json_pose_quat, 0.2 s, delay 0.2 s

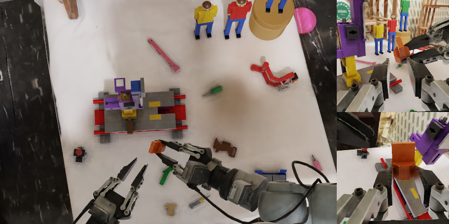R 319 -5 162, 67 65 -36, 74 -55 38, 28. L 292 50 174, 67 -73 -11, -72 -68 13, 22. Camera 107 33 1359, 23 -6 -97, -25 -97 0
{"right": {"position": [0.319, -0.005, 0.162], "rotation": [0.098, -0.685, -0.462, -0.555], "gripper": 0.028}, "left": {"position": [0.292, 0.050, 0.174], "rotation": [0.307, 0.699, -0.255, 0.593], "gripper": 0.022}}

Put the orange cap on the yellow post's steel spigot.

{"right": {"rotation": [0.098, -0.685, -0.462, -0.554], "gripper": 0.000}, "left": {"position": [0.290, 0.039, 0.181], "rotation": [0.340, 0.719, -0.192, 0.575], "gripper": 0.020}}
